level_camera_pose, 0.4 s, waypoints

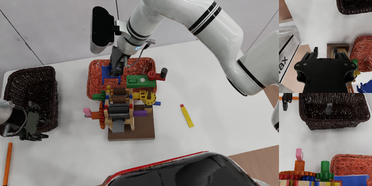R -86 496 335, -42 90 10, -9 -14 99, 22. L -280 543 158, 26 97 1, -4 0 100, 38. Camera 792, 0 89 45, 100 0 0
R479624334458590510491486599022 L430636289526597501496500600038

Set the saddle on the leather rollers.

R480625327467594503493494600000 L430636289526597501496500600039
